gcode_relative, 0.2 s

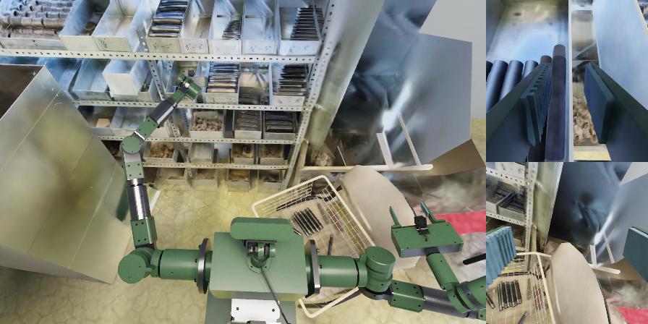R 179 -474 659, 95 -1 -32, 9 -95 29, 86. L 866 323 552, 73 1 -68, 2 -100 0, 26. Camera -177 33 1463, 54 3 -84, 4 -100 -1

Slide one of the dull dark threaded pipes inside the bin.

T2 G91 G1 X7.8 Y0.5 Z-7.7 A0.0 B0.0 C0.0 S25.5
